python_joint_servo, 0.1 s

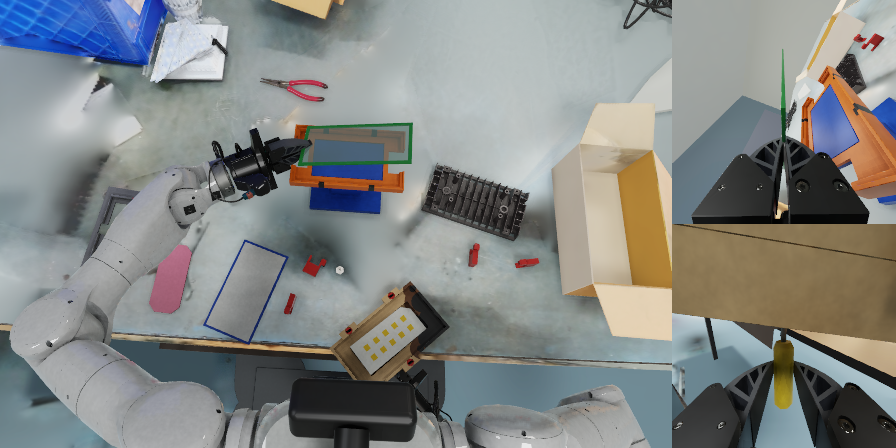R joints -78 -37 -28 -97 -2 -33 -67, 118 -76 -67, 73 65 -22, 68 -72 13, 22. L joints 40 -31 -22 -86 3 -40 0, 525 100 224, 46 -89 -1, -35 -16 -92, 3. Camera 99 18 1038, 31 2 -95, 5 -100 0
right.servo_j([-1.360, -0.643, -0.487, -1.698, -0.030, -0.567, -1.167])
right.gripper.move(0.022)
left.servo_j([0.706, -0.546, -0.389, -1.493, 0.046, -0.696, 0.007])
left.gripper.move(0.003)

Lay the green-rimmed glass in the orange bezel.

right.gripper.move(0.000)
left.servo_j([0.808, -0.599, -0.483, -1.417, 0.422, -0.705, 0.231])
left.gripper.move(0.000)
